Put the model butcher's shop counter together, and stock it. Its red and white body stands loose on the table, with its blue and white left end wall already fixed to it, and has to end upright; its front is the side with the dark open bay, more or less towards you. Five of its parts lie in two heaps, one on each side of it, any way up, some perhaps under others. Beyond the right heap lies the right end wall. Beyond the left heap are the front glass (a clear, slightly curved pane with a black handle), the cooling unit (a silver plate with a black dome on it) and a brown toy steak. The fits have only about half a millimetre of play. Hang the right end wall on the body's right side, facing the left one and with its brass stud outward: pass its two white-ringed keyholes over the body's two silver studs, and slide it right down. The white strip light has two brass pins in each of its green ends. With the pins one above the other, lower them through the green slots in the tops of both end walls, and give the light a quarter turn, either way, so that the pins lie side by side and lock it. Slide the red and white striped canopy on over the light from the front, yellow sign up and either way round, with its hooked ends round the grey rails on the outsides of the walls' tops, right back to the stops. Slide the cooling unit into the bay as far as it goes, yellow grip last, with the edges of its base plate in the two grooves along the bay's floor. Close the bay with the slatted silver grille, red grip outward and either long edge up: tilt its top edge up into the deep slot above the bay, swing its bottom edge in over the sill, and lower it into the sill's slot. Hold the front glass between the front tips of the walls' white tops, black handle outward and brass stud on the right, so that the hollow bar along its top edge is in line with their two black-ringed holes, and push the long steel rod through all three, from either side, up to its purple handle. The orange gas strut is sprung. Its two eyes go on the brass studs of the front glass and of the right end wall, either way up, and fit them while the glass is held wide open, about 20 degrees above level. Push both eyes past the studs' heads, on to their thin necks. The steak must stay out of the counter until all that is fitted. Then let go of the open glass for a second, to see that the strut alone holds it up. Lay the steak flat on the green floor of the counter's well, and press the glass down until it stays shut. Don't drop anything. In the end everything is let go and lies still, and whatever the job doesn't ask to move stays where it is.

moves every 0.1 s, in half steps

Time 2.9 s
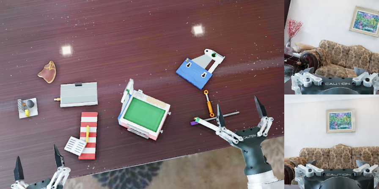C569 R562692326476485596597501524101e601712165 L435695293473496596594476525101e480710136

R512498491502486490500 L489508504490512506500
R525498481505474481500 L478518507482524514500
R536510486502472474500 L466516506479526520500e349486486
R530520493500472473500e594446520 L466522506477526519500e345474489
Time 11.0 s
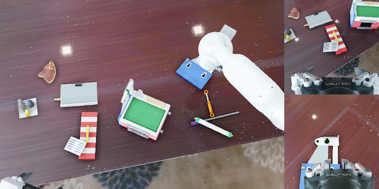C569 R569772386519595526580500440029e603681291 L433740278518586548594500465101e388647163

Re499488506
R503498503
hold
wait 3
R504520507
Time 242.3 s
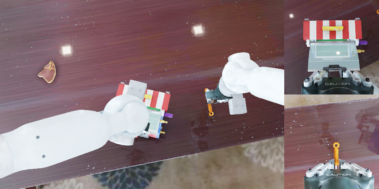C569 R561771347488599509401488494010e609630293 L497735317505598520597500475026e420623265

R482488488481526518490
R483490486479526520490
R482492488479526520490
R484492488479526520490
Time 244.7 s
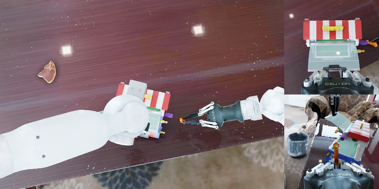C569 R533757326409541497488482598010e633662275 L497735317505598520597500475026e420623265

R478492479477524519490e525536465
R479494477477524519490e526540461
R487496485487514513490
R487498485487512511490
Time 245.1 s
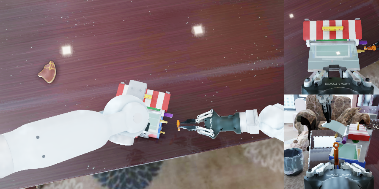C569 R529755323405531505503494600010e637667270 L497735317505598520597500475026e420623265

R485490492487516513490
R488496483487514511490e515522473
R492498490492508506490e512522474
R494498492492510506490
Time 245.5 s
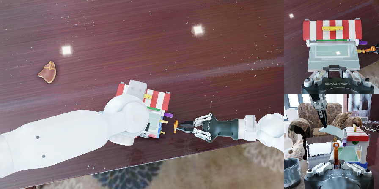C569 R527754322404525511512502599010e639670266 L497735317505598520597500475026e420623265

R491496494489512510490
R491496488487512511490
R488496489489512510490
R492498492495508505490e509516479
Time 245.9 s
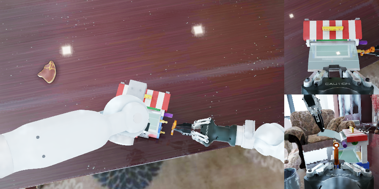C569 R525753320404519518520510597010e639672264 L497735317505598520597500475026e420623265

R497500493e506512483
hold
hold
hold
R494502501
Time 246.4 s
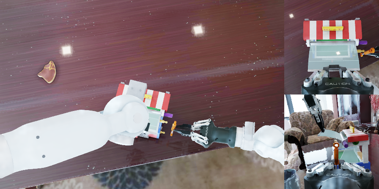C569 R525753320404519519521510597010e640673262 L497735317505598520597500475026e420623265

R487502501
R482502500
R482502500
R487500501e500518492
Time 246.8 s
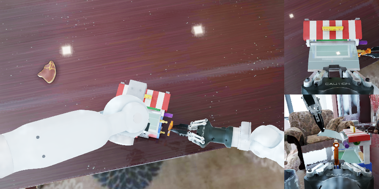C569 R522754320404519519521510597010e639674263 L497735317505598520597500475026e420623265

R487500501e501520488
R489500502
R492500500
R496500499
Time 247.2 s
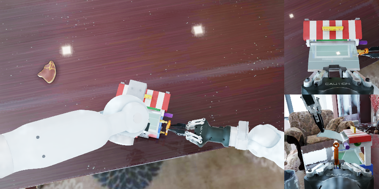C569 R521753321404519519521510597010e639676262 L497735317505598520597500475026e420623265

hold
hold
R496500499498498500490
R494500501
R491498504
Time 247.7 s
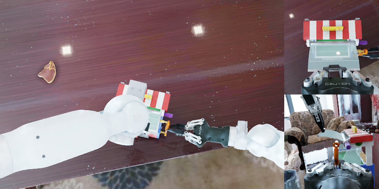C569 R520754320404519518520511597010e639677262 L497735317505598520597500475026e420623265

R493500504
R491500504e500514492
R489498504e498516491
R487498503
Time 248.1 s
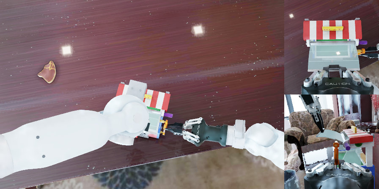C569 R518754321404520518520511597010e639679261 L497735317505598520597500475026e420623265

R485498503
R489500502
R496500501
R496498501
R496498499
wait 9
R498500500500500500514
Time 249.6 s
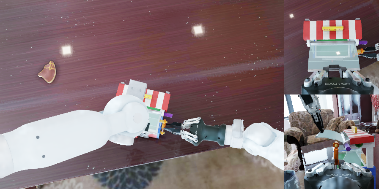C569 R517754321404520518520511597011e638679262 L496735317505598520597500475026e420623265

R498500500500500500509
R522496495500500500507
R545494494
R540496497
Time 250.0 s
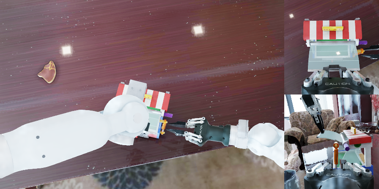C569 R521753321404520518520511597019e640677260 L497735317505598520597500475026e420623265

R530498493e514500475
R529496490e515502473
R534500494
R526500494
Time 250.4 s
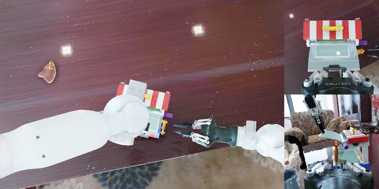C569 R526752320404519518520511597019e642677256 L497735317505598520597500475026e420623265

R522498495
R519500496
R519500496
R519500496e508504483
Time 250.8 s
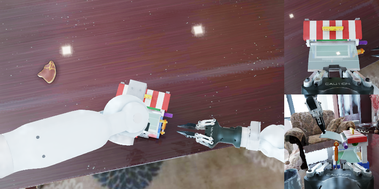C569 R529751319403519518520511597019e643676255 L497735317505598520597500475026e420623265

R521500497e509504479
R515502497
R509504498
R505504497
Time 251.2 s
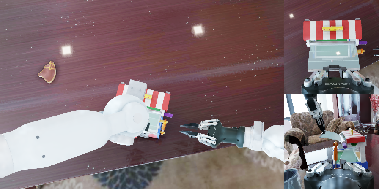C569 R531750319404519518520511597019e644676253 L497735317505598520597500475026e420623265

R505504497
R505504497
R505504497
R504504499
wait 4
L500500500500500500514
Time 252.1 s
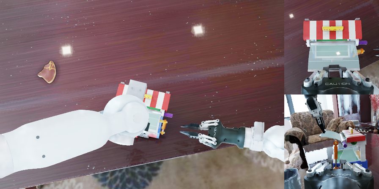C569 R531751319404520518520511597019e644676253 L497735317505598521597500475027e420623265

L500500500500500500512
L499482496500500500509
L498464491
L497442485
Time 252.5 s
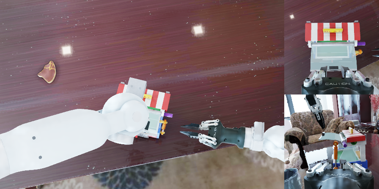C569 R531751319404520518520511597019e644676253 L496730317505598521597500476036e419621264

L496432481e458526478
L497456487e462542487
L505492489e487514495
L502502492e504490499
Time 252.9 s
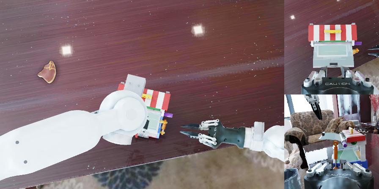C569 R531751319404520518520511597019e644676253 L496723315506598522597500475036e414625261

L501502494e504490499
L499504494e504490499
L499504494e504488499
L499502496
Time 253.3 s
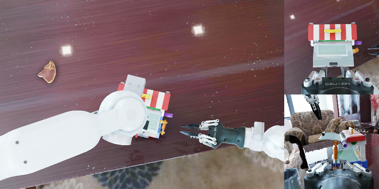C569 R531751319404520518520511597019e644676253 L496723315505598521597500475036e414625261

hold
Le504486499
Le507480497
Le507480497
Le507482497
Le507482497
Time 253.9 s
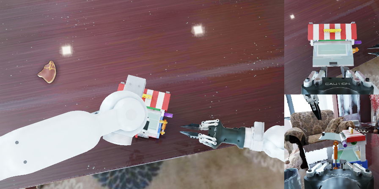C569 R531751319404520518520511597019e644676253 L496723315505598521597500475036e413626261

hold
hold
hold
hold
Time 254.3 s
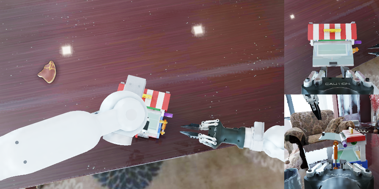C569 R531751319404520518520511597019e644676253 L496723315505598521597500475036e413627261

hold
hold
hold
hold
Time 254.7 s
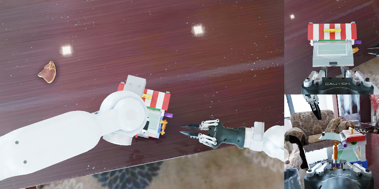C569 R531751319404520518520511597019e645675252 L496723315505598521597500475036e413627261

R521488499499500485500 L505514524517500496463
R542478495499500471500 L510528545532500493463
R551462502502502466500 L515540542535500492475
R542460497502500466500 L514540544535500490494
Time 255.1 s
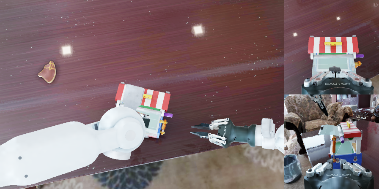C569 R541749318410540518523508597019e650664247 L498728325510590543597501476000e410634261

R519470498502500482500 L508526520520500494500
R516470502504500484500 L505522515515500495500
R526480496501500478500 L509518533524498495500
R530472505503500480500 L505530524520498494500e495546503
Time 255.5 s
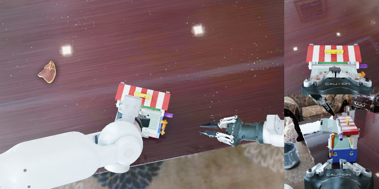C569 R546745317417553519524504597019e653656241 L499732330513582556597500477000e409640261

R510480500500500490500 L506516512511502496500e496532501
R508486500500500490500 L505510513511500498500
R512488501501500488500 L506506520513500497500
R513484505502500490500 L506516512511500498500
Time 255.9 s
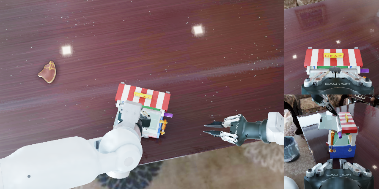C569 R549743317422560518525503597019e654653239 L500735333515576563597500477000e408646261

R510486502502500492500 L503512513509500498500
R508488500502500492500 L504512511509500498500
R508488500502500492500 L503510513509500498500
R510488502502500492500 L504512511509500498500
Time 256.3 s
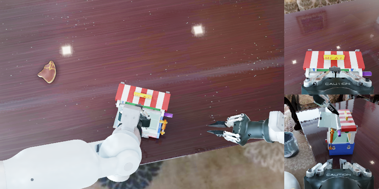C569 R552742317426564519525501597019e654651237 L500736336515572568598500478000e409648262

R508490502502500492500 L504508511506500499500
R501492502 L503506503
R498494501 L503500503
R498496501
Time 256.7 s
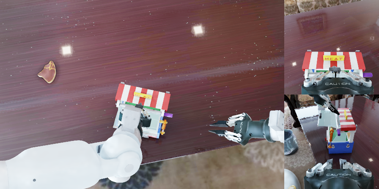C569 R553741317427566519525500597019e655651236 L501737336516571569598500478000e409649262

R498496501
R499496504
R501496504
hold
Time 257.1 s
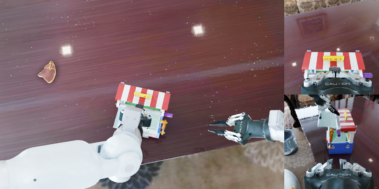C569 R552741317427566519525500597019e655651236 L501737337516571569598500478000e409649262

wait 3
L502500519
L506500536
L506498536
L506496526
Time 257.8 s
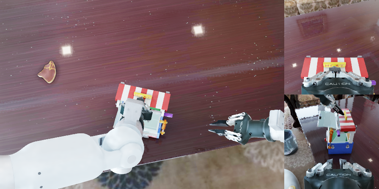C569 R553741317427566519525500597019e655651236 L502738342515570569598501478000e411649264

L504498511
L503498503
L501496496
L500496490
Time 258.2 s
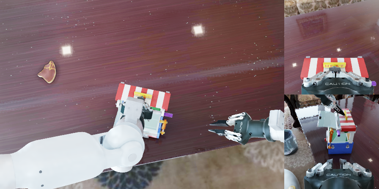C569 R553741317427566519525500597019e655651236 L502738342515571569598501478000e411649264

L496496481e485510486
L495498476e483512486
L498500475
L500498482
